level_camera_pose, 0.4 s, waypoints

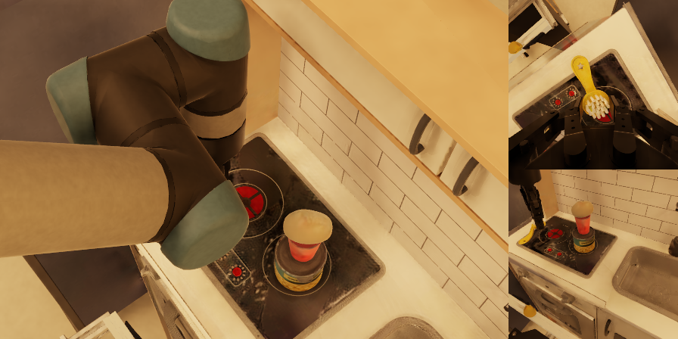R -52 740 407, -4 100 -7, -11 6 99, 37. Camera 814, 0 86 51, 100 0 0
R487685352496600493489506599037

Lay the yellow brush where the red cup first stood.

R491686355499600503548498588000
